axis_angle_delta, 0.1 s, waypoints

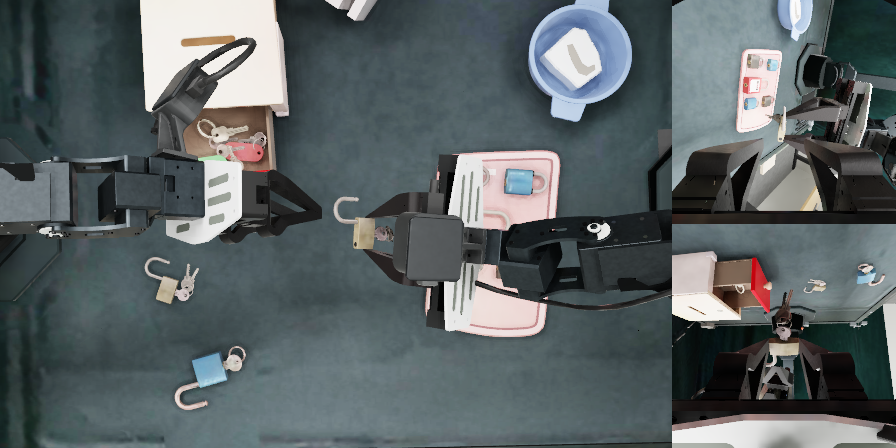R -27 -19 194, 7 80 -60, -100 9 0, 29. L -5 52 231, -6 -83 -56, 11 -56 82, 38. Camera -2 16 869, -2 0 -100, -1 -100 0

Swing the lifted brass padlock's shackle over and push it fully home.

right position: -0.4 0.1 0.2; rotation: 0.67 0.31 0.67 1.0; gripper: 0.0
left position: 0.1 0.0 -0.1; rotation: 0.36 -0.83 -0.42 0.2; gripper: 3.8
